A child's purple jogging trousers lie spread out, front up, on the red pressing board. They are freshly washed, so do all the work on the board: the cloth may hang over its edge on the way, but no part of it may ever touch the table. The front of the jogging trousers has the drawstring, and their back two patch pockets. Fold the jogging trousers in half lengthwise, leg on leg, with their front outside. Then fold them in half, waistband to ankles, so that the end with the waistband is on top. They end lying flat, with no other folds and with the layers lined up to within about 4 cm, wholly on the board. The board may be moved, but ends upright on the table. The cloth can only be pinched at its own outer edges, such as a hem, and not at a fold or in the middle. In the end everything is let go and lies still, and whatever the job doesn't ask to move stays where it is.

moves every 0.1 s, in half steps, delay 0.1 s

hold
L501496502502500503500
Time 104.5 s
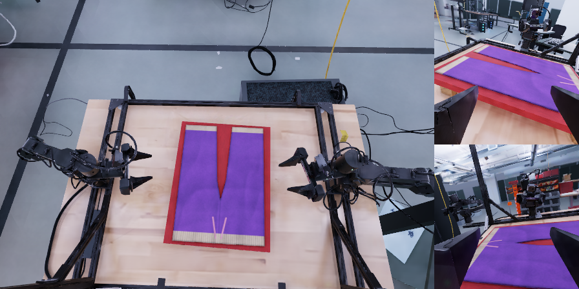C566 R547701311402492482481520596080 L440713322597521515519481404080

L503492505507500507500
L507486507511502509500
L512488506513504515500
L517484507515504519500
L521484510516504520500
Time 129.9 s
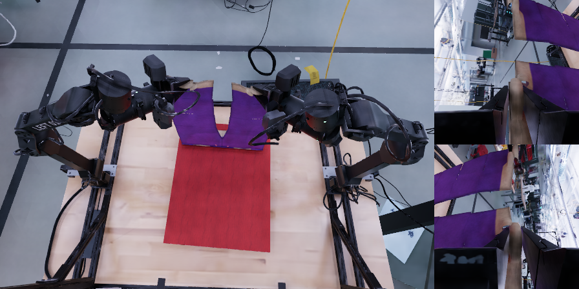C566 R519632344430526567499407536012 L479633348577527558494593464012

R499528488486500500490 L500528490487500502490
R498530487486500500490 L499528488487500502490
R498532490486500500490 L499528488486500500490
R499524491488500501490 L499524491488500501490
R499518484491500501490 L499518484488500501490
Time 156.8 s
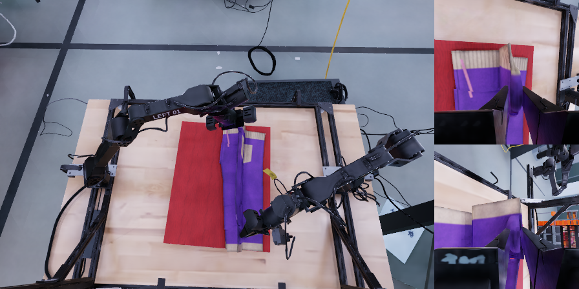C566 R516711267425550456444417502011 L517711360548587513588452495012

R524516503 L504506495501500502490
R524516503 L504506495
R524516503 L504506495
R514508503 L502504499
R514508503499498498490 L502502496
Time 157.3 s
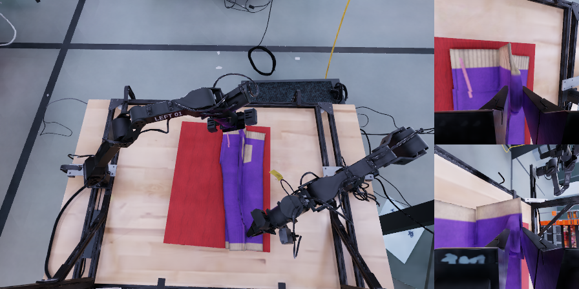C566 R520714267425550456444417502011 L517713359547587513588453495012

R517512503 L502502496
R519516504498500497490 L502502496
R517516503 L502502496
R516514501501500497490 L502500496
R514512503 L502500496
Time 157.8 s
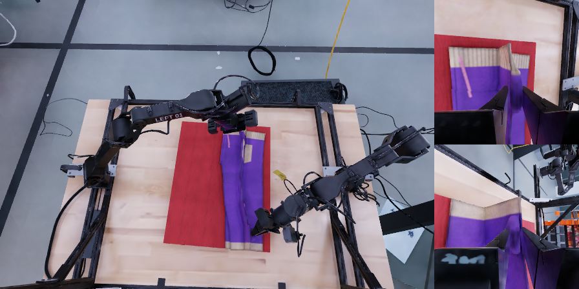C566 R524718268427551455442419502011 L518714358547587513588453495012

R509508503 L502498496
R510508500499500498490
R509508499 L501500497
R507508500499500498490
R507510500
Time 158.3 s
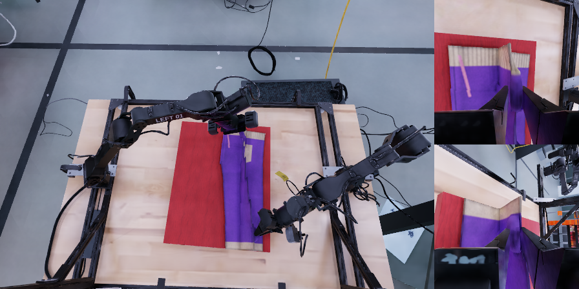C566 R527721269428553455440420502011 L518714357547587513588453495012

R507508500499500498490
R507506500
R506506501501500497490
R506504501 L500498500
R506504501
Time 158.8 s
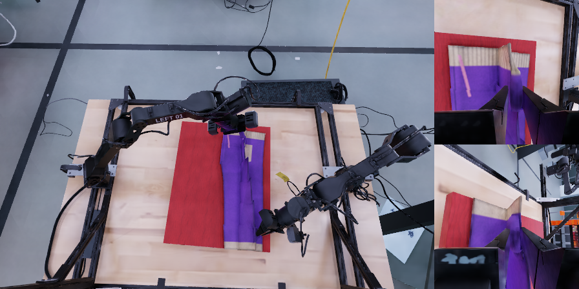C566 R528723269429554455439421502011 L518714357547587513588453495012

R504506499 L500502500
R504506499499500498490
R504504499
R506506501 L502502499
R506506501
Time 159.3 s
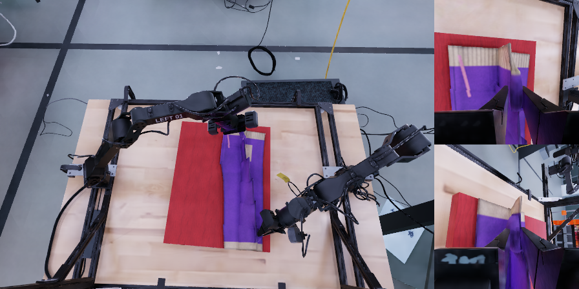C566 R530724269429555455438421502011 L518714357547587513588453495012

R506506501 L501500502500498500490
R504504499499500498490
hold
hold
hold
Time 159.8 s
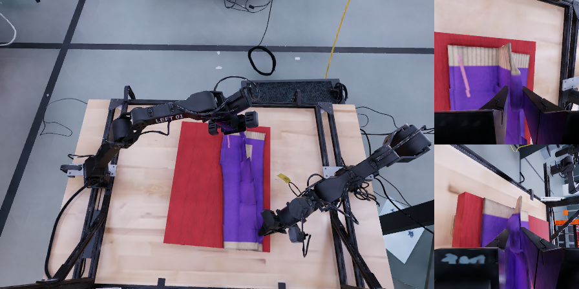C566 R530725269429555455438422502011 L518714357547587514588453495012

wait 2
R500498500500500500520 L500496500500500500519
R500494500500500500520 L502496499498500501519
R505476511492512496537 L491476497499500498537
R512464521483524490524 L478462496499500496524
R513452540479532488535 L462446495500500493535
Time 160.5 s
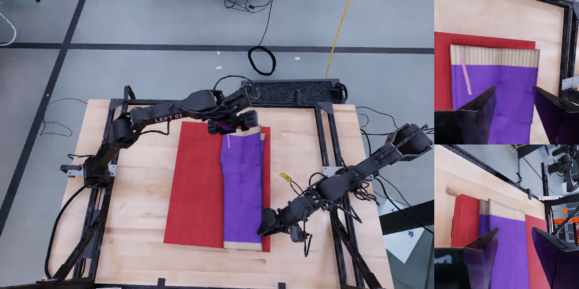C566 R532719272427555459436425515054 L515709357548586513587452495055

R509444552481532486524 L453438491500500493523
R505432567481532486520 L437430493500500493520
R504428575479530488509 L426422488498500494508
R498424582480528489505 L419422488499500496505
R498422584483526490500 L417422489499500496500
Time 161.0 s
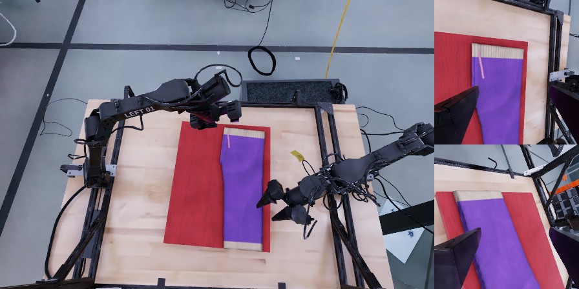C566 R532704288423556470436435542079 L501692355553584513585447496079

R496424586486524490500 L414426489499500496500
R494426587486522490500 L414426489
R492426586486520490500 L413426487499500496500
R492428586487518492500 L413426487
R497458551492510496500 L448456492
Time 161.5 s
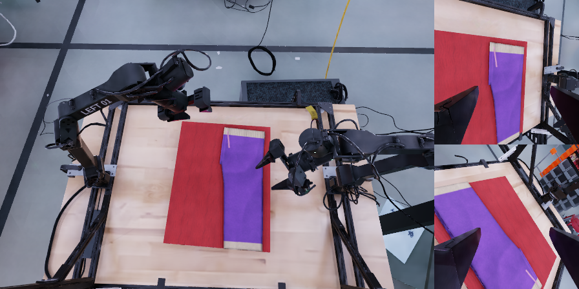C566 R530683311422559478443447563079 L478671351556582513583444497079

R499488516 L482486498
hold
hold
hold
hold
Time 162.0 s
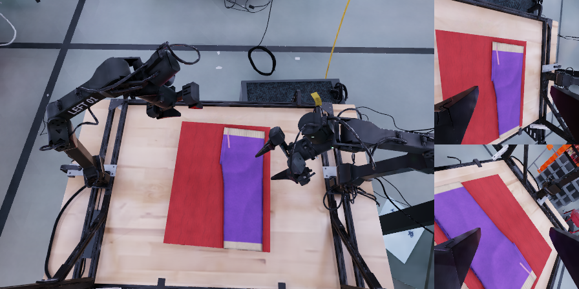C566 R530682312422559478443448563079 L477670351556582513583444497079

R492510513498506497500
R470536552488522489500
R450570603475542478500
R446604647463560472500
R461626675457572469500
R488638683453574471500
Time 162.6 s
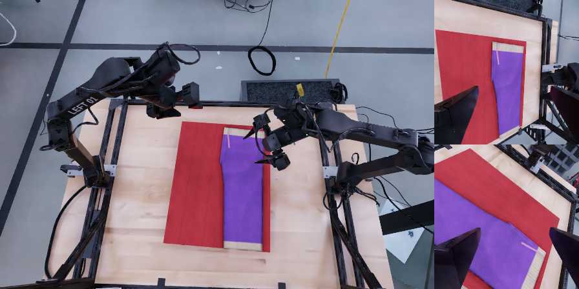C566 R520702340429570494467474591079 L477670351556582513583444497079

R515634672455570478500
R529612636463558485500
R525570582476536490500
R512530531489514495500
R501506504
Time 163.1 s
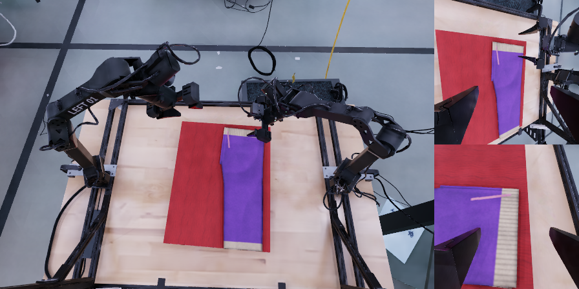C566 R525725368438579503507502600079 L477670351556582513583444497079

hold
hold
hold
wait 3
R500504500500500500489
R500506500500502500489
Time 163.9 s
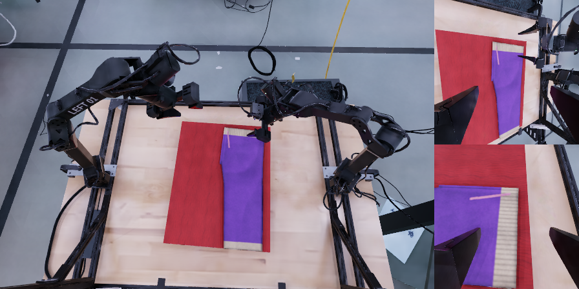C566 R524725368438578502506502600075 L477670351556582513583444497079

R500510500500502500493
R500510500
R497510499500502500488
R500512500500502500488
R500512500500502500493
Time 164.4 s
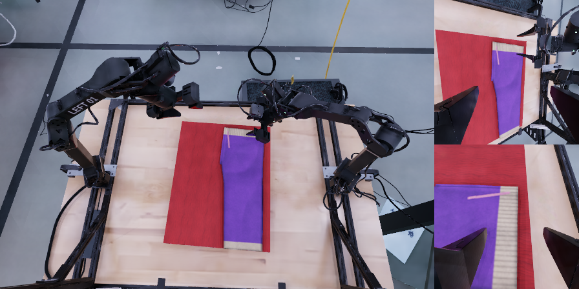C566 R524727368438578503508502600058 L477670351556582513583444497079

R500508500
R500508500500502500489
R500512500500502500489
R500512500500502500493
R500510500
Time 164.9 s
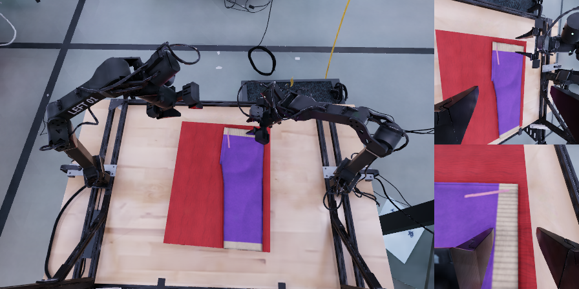C566 R524729368437578504509502600047 L477670351556582513583444497079

R500510500
R500510500
R500510500499502498500
R500510500
R501510502
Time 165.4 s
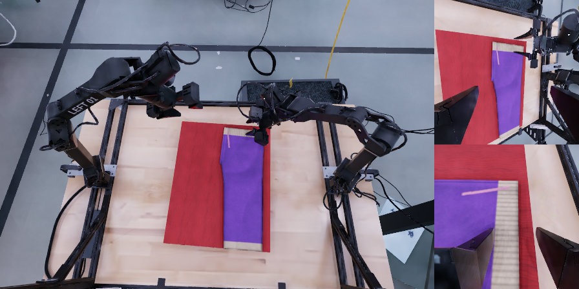C566 R524731368438578504510502600047 L477670351556582513583444497079

R503510501
R503510501500502500500
R502512499
R500506500500502500482
R500504500500502500482
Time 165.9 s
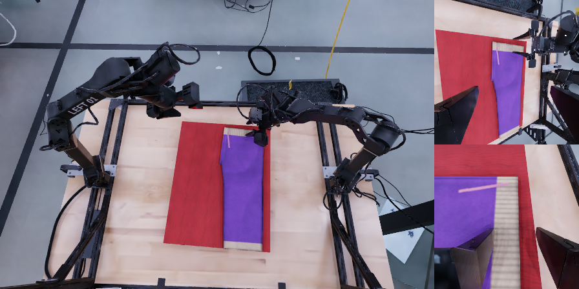C566 R524733368438578505511502599036 L477670351556582513583444497079

R501502502502500499489
R502502499
hold
hold
hold
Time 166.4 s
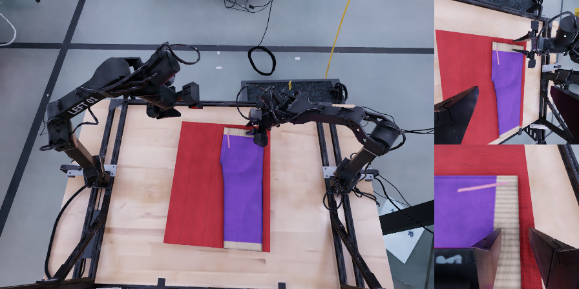C566 R524734368438578506511502599028 L477670351556582513583444497079

R500500500500500500491
R500500500500500500491
R500500500500500500495
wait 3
R500504500
R500506500
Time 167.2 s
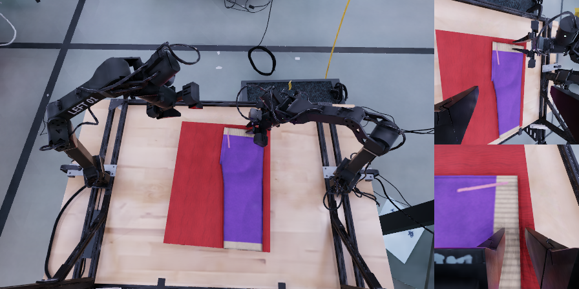C566 R524734368438578506511502599021 L477670351556582513583444497079

R500506500
R500506500
R500508500
R500508500
R500508500
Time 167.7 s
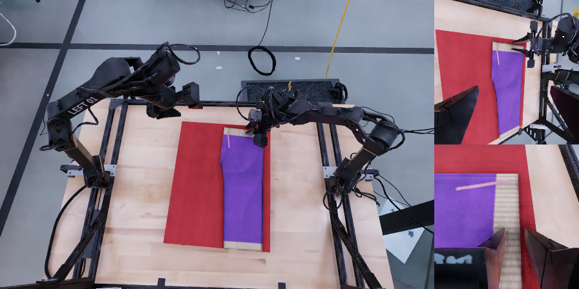C566 R524735368438578506511501599021 L477670351556582513583444497079

R502510499
R500500500
R500500500
hold
hold
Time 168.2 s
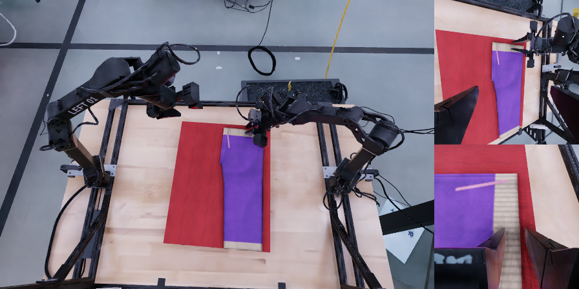C566 R523735368438578506511501599021 L477670351556582513583444497079

R500504500500500500487
R500504500501500502487
R500504500500500500483
R502504499500500500487
R502504499500500500488
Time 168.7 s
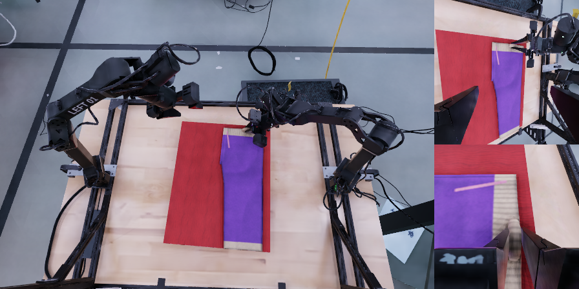C566 R523735368437577506511501599012 L477670351556582513583444497079

R502504499500500500488
hold
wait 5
R501496509
R502492520
R502486528502498499490
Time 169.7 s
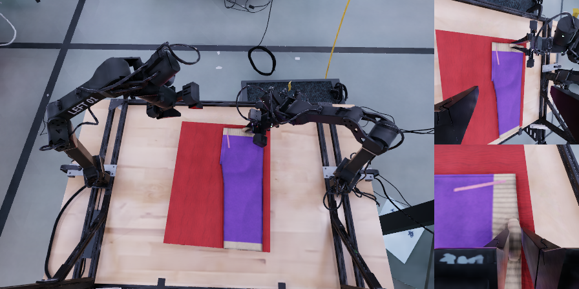C566 R524735370438578506511501599012 L477670351556582513583444497079

R501484526
R499482527503498501490
R499488520
R500466532507498500490
R501444548512494499490
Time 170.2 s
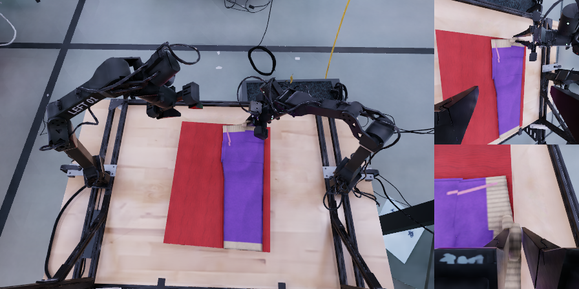C566 R524731376439579506509500600012 L477670351556582513583444497079

R501422548519494499490
R501414533523496498490
R498410490526498499490
R496410452526498499490
R492416422526498499490
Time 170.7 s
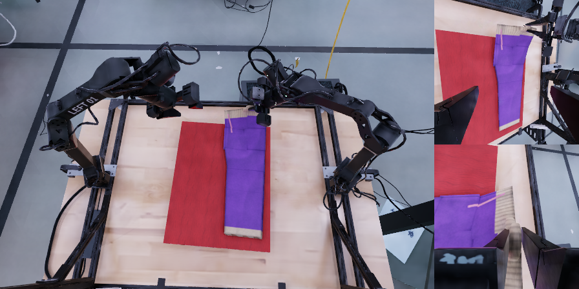C566 R524710379439577518504480598012 L477670351556582513583444497079

R495420416524500500490
R495428409523502501490
R495432406522502500490
R493434402522500500490
R494432404523500501490
